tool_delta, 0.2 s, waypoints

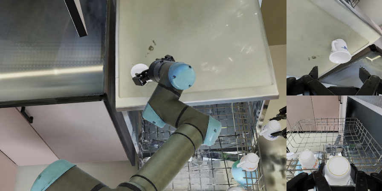R 322 1479 663, -83 56 1, 2 1 100, 55. L -133 1214 792, -41 71 57, -81 0 -58, 87. Camera 713, -10 87 49, 99 12 0

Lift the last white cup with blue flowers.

R517500525500500501460 L507511535499499500501
